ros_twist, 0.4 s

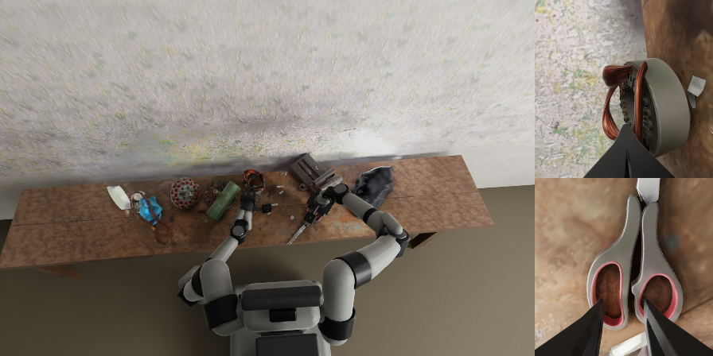R 429 -207 24, -6 4 -100, 62 79 0, 34. L 546 81 69, 94 -26 -21, -18 13 -97, 0. Camera -87 21 1309, 48 -1 -88, -6 -100 -2

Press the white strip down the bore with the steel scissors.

right_twist: {linear: {x: -0.004, y: -0.002, z: -0.019}, angular: {x: 0.00, y: 0.01, z: -0.01}}
right_gripper: {position: 0.034}
left_twist: {linear: {x: 0.000, y: 0.000, z: 0.000}, angular: {x: 0.00, y: 0.00, z: 0.00}}
left_gripper: {position: 0.000}
